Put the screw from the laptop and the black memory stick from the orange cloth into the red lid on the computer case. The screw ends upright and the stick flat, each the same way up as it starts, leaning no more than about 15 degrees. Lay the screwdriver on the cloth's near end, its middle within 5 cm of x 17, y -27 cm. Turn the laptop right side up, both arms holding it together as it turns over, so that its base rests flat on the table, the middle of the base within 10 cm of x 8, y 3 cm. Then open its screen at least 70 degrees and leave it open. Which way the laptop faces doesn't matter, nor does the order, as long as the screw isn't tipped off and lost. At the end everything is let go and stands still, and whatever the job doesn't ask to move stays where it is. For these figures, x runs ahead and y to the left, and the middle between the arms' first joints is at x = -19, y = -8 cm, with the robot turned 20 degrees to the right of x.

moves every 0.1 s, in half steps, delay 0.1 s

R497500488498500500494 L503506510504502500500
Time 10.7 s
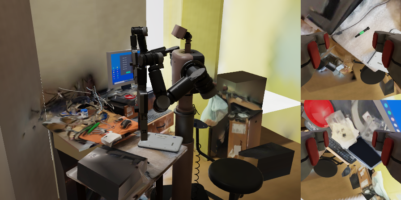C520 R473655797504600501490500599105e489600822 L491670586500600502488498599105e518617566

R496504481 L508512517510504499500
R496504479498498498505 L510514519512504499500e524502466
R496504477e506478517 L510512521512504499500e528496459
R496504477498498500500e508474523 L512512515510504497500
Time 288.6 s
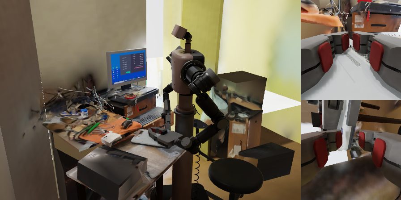C520 R535721692500546411500589546044e574663828 L502715688435506576576499565017e606663610

hold
hold
hold
hold
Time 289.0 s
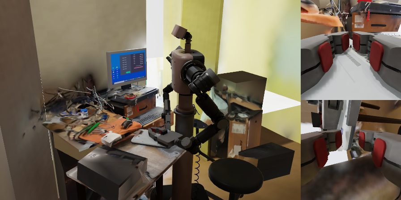C520 R535721692500546411500589546044e574663828 L502715688435506576576499565017e606663610

hold
hold
hold
hold
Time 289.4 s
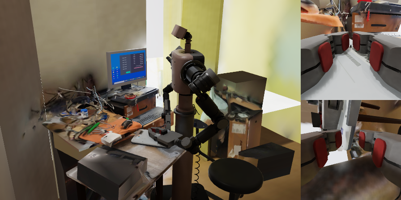C520 R535721692500546411500589546046e574663828 L502715688435506576576499565017e606663610

hold
hold
hold
hold
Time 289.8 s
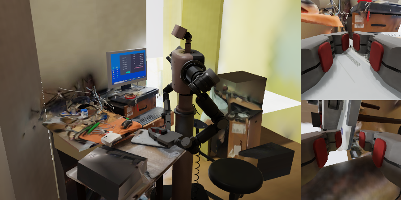C520 R535721692500546411500589546046e574663828 L502715688435506576576499565017e606663610

hold
hold
hold
hold
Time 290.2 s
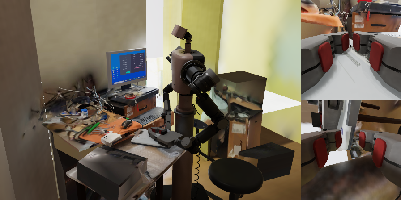C520 R535721692500546411500589546046e574663828 L502715688435506576576499565017e606663610

hold
hold
hold
L500500502
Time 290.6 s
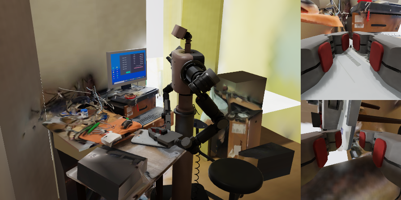C520 R535721692500546411500589546046e574663828 L502715688435506576576499565017e606663610

hold
hold
hold
hold
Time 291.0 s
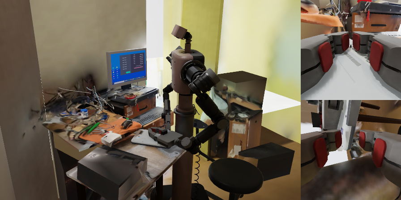C520 R535721692500546411500589546046e574663828 L502715688435506576576499565017e606663610

hold
hold
hold
hold
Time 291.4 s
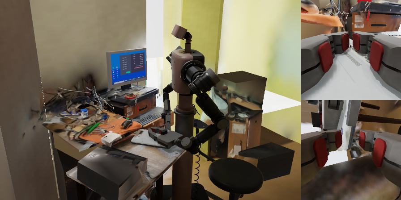C520 R535721692500546411500589546046e574663828 L502715688435506576576499565017e606663610

hold
hold
hold
hold
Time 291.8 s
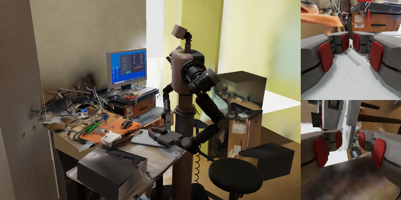C520 R535721692500546411500589546046e574663828 L502715688435506576576499565017e606663610

hold
hold
hold
hold
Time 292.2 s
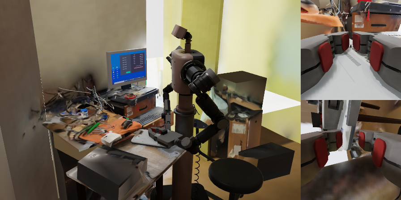C520 R535721692500546411500589546045e574663828 L502715688435506576576499565017e606663610

hold
hold
hold
hold
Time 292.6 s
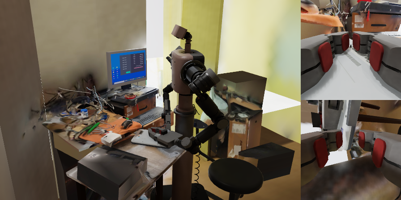C520 R535721692500546411500589546045e574663828 L502715688435506576576499565017e606663610

hold
hold
hold
hold
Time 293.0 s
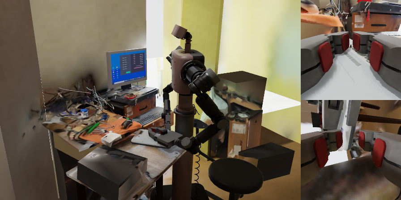C520 R535721692500546411500589546044e574663828 L502715688435506576576499565017e606663610

hold
hold
hold
hold
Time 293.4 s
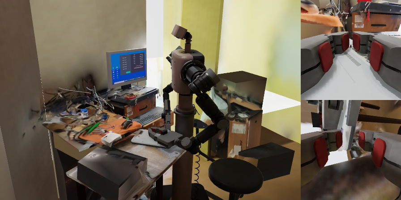C520 R535721692500546411500589546044e574663828 L502715688435506576576499565017e606663610

hold
hold
hold
hold
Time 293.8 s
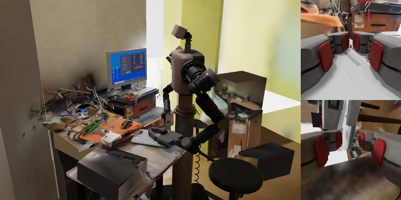C520 R535721692500546411500589546044e574663828 L502715688435506576576499565017e606663610

hold
hold
hold
hold
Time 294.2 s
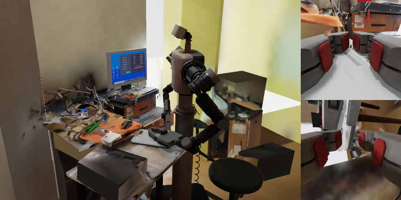C520 R535721692500546411500589546044e574663828 L502715688435506576576499565017e606663610

hold
hold
hold
hold
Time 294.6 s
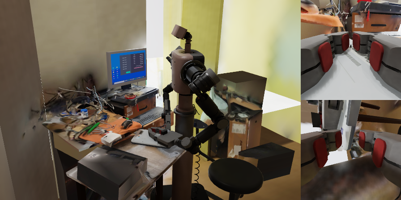C520 R535721692500546411500589546045e574663828 L502715688435506576576499565017e606663610

hold
hold
hold
hold
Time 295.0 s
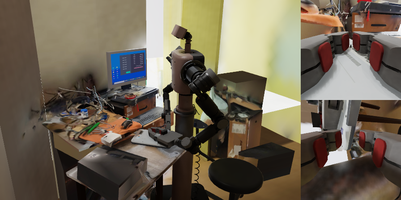C520 R535721692500546411500589546046e574663828 L502715688435506576576499565017e606663610

hold
hold
hold
hold
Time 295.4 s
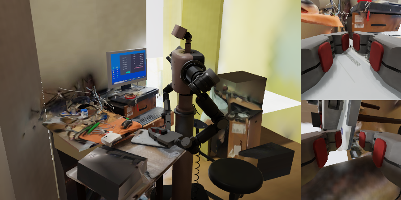C520 R535721692500546411500589546046e574663828 L502715688435506576576500565017e606663610

hold
hold
hold
hold
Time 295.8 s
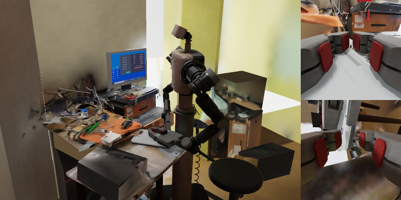C520 R535721692500546411500589546047e574663828 L502715688435506576576500565017e606663610

hold
hold
hold
hold
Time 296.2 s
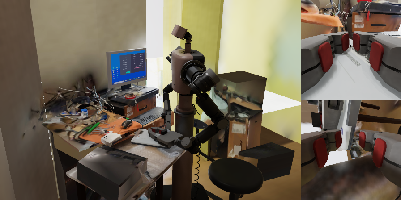C520 R535721692500546411500589546046e574663828 L502715688435506576576500565017e606663610

hold
hold
L500500500500500500494
L500500500500500500494
